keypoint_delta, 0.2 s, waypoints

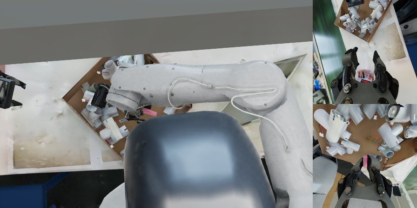R -47 1148 195, 8 100 -5, 32 2 95, 11. L -368 1022 215, 67 74 6, -23 27 -93, 42. Camera 1257, 0 98 18, 100 0 0

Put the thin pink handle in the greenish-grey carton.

R545500523500500506491500484 L500500500499501496501498504
